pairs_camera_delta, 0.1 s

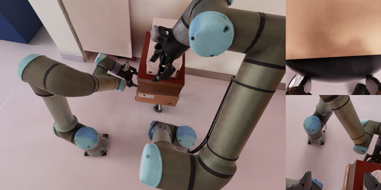R 39 -92 568, -44 45 78, -7 -88 47, 87. L -29 -97 1079, 78 42 46, -19 86 -46, 88. Camera 1041, 2 -48 -88

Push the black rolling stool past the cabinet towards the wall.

R: grip=+1 | L: position x=+58 y=+11 z=-4 rotation rx=-0.1 ry=-0.1 rz=+0.0
